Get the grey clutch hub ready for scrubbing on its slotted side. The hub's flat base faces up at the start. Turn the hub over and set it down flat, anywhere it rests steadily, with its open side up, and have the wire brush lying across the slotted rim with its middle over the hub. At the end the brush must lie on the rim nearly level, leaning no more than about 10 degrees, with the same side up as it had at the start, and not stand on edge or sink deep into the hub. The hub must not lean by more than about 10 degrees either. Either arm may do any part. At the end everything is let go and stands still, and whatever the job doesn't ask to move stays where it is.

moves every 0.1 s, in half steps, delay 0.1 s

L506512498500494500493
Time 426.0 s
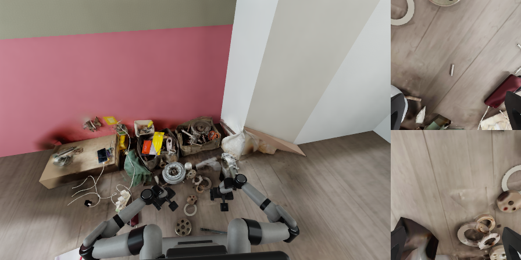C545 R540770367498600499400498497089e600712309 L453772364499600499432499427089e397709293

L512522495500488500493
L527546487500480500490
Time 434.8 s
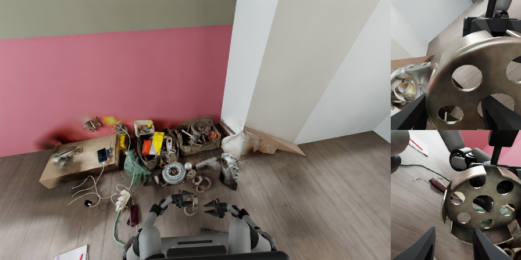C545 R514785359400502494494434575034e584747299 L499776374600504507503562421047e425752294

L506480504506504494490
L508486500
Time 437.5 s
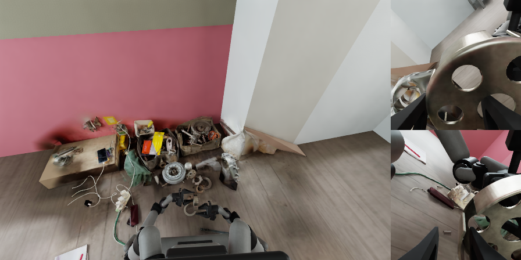C545 R500787356400498492495435576028e576754296 L500773375600500505504564423047e427752296

R502500510502502500472
R502500508502502498486
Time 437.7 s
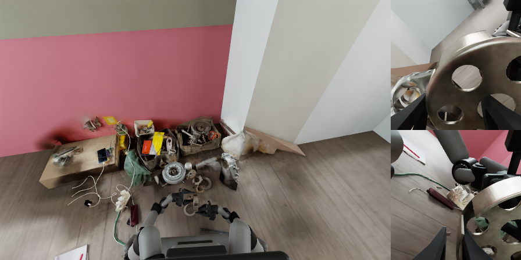C545 R499787357400496493497435576005e576754296 L500773374600501505503564423047e427752296

R504502506 L498498504
R504502506
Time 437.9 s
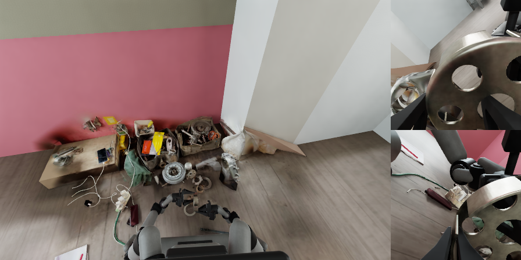C545 R499787357400496493497435576005e576754296 L500773374600501504503564423047e427752296

R504502506
R504502504
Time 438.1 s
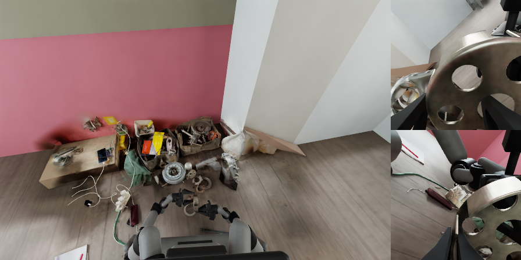C545 R499787357400497492496435576005e576754296 L500773374600501504503564423047e427752296

R502500504
R502500504
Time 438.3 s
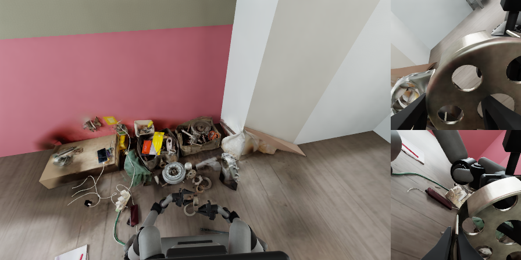C545 R499787357400497492496434575005e576754296 L500773374600501504503564423047e427752296

hold
hold
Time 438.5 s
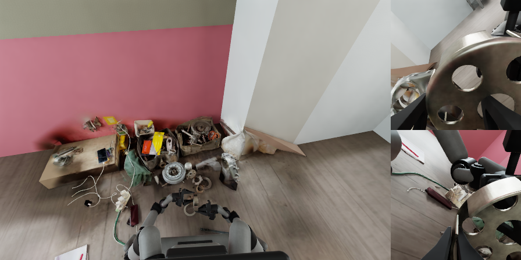C545 R499786357400497492496434575005e576754296 L500773374600501505503564423047e427752296

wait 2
L500500500500500500514
L500500500500500500511
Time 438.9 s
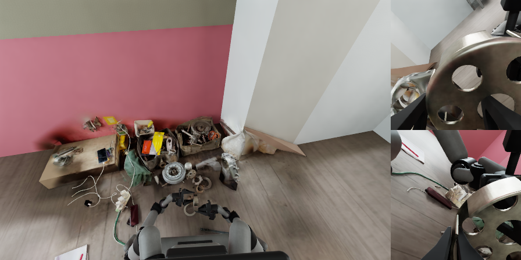C545 R499787357400498492496434575005e576754296 L500773375600500505503564423048e427752297

L500500500500500500509
R496494498 L502506496
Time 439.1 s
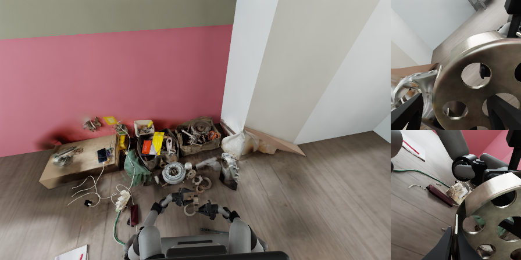C545 R500788357400499493495434575004e576754296 L500772375600499506505564423056e427752297

R496496498 L502506496
R496496498 L502506496
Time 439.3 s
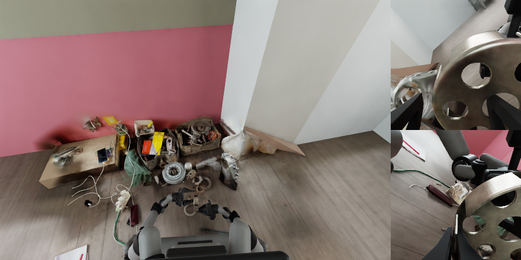C545 R500788357400499493495434575004e576754296 L500772375600499506505564423056e426752296

R498498498 L490504496
L478504495
R502502500498500496496 L458504494
R506508500498502490496 L444504495
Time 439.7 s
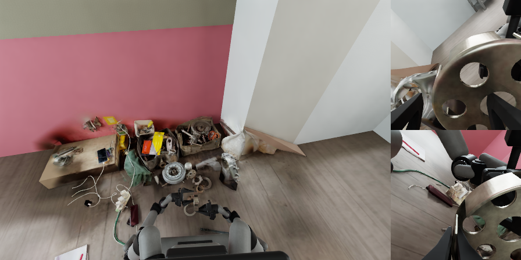C545 R500788357400499493495435576004e576754296 L498772374600499505505564423056e426751296

R518516501499504478496 L442502499500500510500
R526520501499504472496 L450502498499500516500
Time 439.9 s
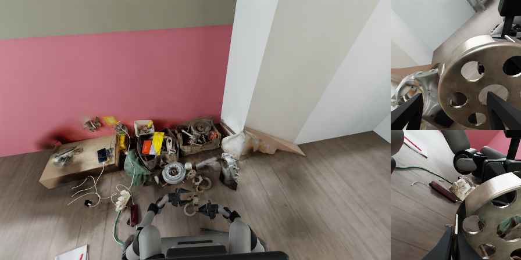C545 R501789357400504494492436577004e578753294 L493772374600499505504564423056e423750296

R536528504498506466496 L456496498499500520500
R536530504498506462496 L460494498499500524500
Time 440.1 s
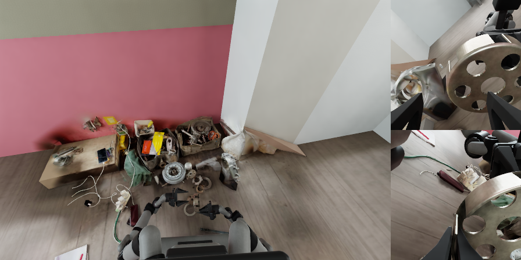C545 R503793357401515495487439578004e582752292 L489772374600505505500564423056e420747295

R536526504500506462496 L464496498499500526500
R536526504500506462496 L466496500499498526500
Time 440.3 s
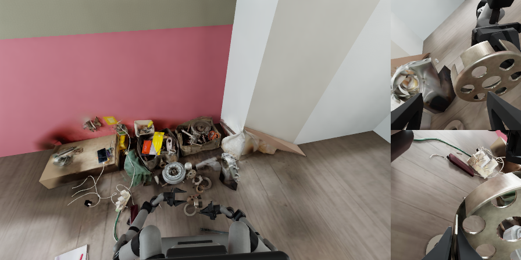C545 R507796358404529497480443580004e586749290 L486771374599512504495563423056e416744294

R536526506500506462496 L470498499499498526500
R536526506498506462496 L470500499499500528500
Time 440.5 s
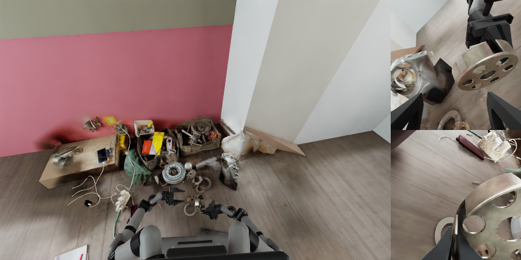C545 R510799358409542499474447581004e590746288 L483770374598521505491562422056e412740293

R536526504498506462496 L470500501499500528500
R536526506500506462496 L470498501501500526500
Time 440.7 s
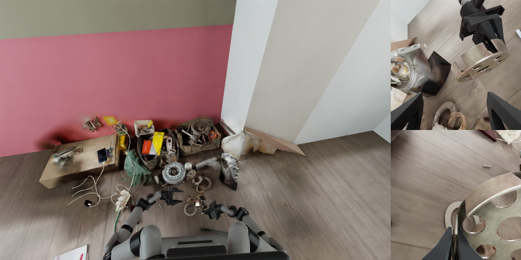C545 R515803359418557501469454583004e594742287 L480770373595532504483560422056e408736292

R536526506500504462496 L472498501501500526500
R534526506498504462496 L472498501499498526500
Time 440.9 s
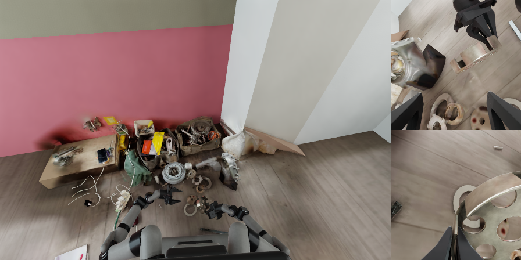C545 R517805359424564502466457584004e595740287 L479770373593537504480559422056e406733292

R534526504498504460496 L472496501499498526500
R530526499498504462496 L470498501501500526500
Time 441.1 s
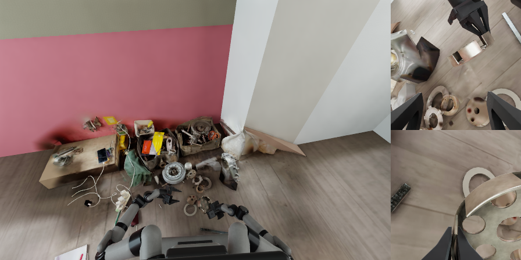C545 R522809360436577503462465586004e597738287 L476769373588547504474556421056e403728292

R530522503498504462496 L474498501501500522500
R532520508500504462496 L480500499499500518500
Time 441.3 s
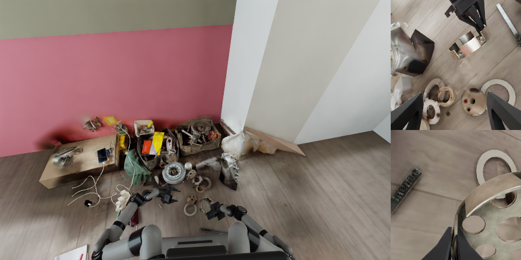C545 R525812359444583502460471587004e597738287 L474769373586551504471555422056e402725292

R531518512500504462496 L488502499500500510500
R530520509498504462496 L492504500
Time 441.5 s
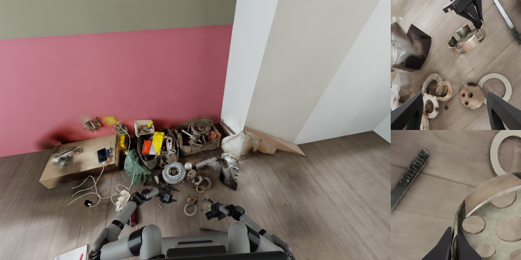C545 R530816359460592501457480588004e597737288 L473768374583555505469554422056e401723292

R527520513500504464496 L494506498
R523516515502504464496 L494506498
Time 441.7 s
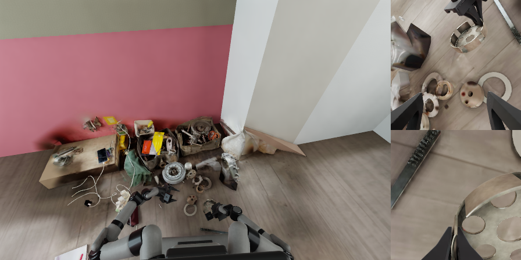C545 R533819359471596500457487589004e596738289 L473768374583555505469554422056e401723292

R525518515500504466496 L494504498
R525524515500504466496 L494504498
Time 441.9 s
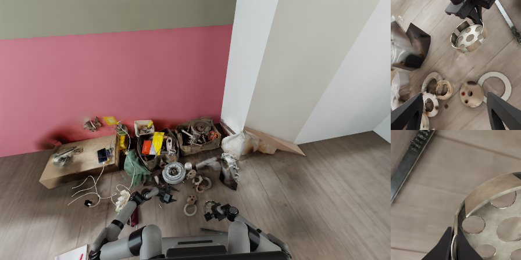C545 R535821359483599500457493590004e594740290 L473768374583555505469554422056e401723292

R517528517501504476496 L496504498
R505530514503502488496
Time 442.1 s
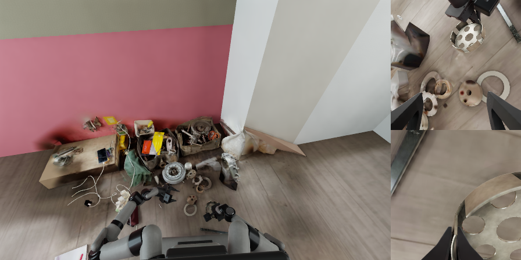C545 R538825359494600498457499591004e592742291 L472769373583556504468553422056e401723292

R504526510502500492496
R500510510
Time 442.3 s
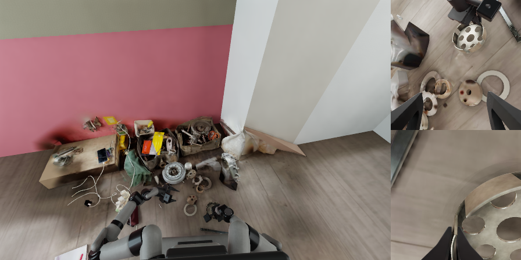C545 R540830359499600497458502591004e590744292 L472769373583556504468553422056e400723292

R497506512
R497508514
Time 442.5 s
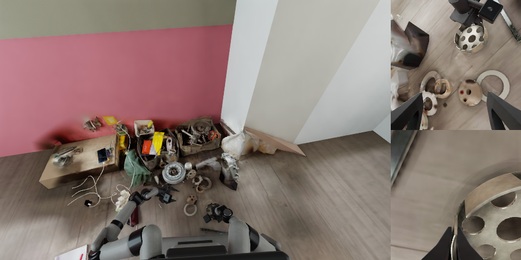C545 R540831359499600497459502591004e589745292 L472769373583556504468553422056e400723292

R497512514
R498510510
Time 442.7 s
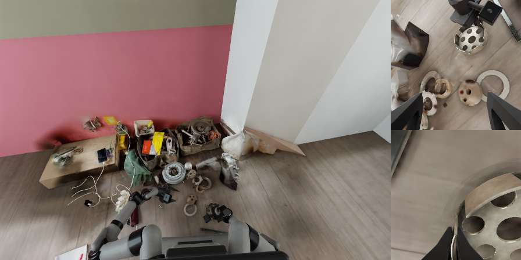C545 R540832359500600497459502591004e588745292 L472769373583556504468553422056e400723292

R496506510
R494506510
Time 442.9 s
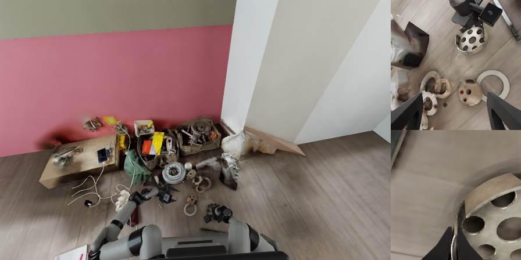C545 R540833360500600497459502591004e588746292 L472769374583556504468553422056e400723292

R496508508
R496508508
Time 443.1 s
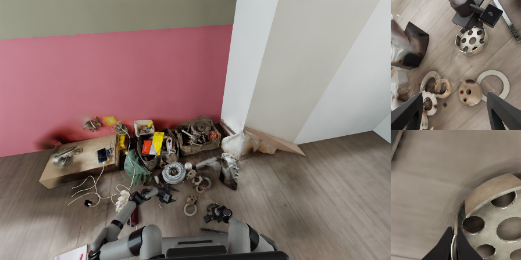C545 R540834360500600498459502591004e587746292 L472769374583556504468553422056e400723292

R496502508
R496500506
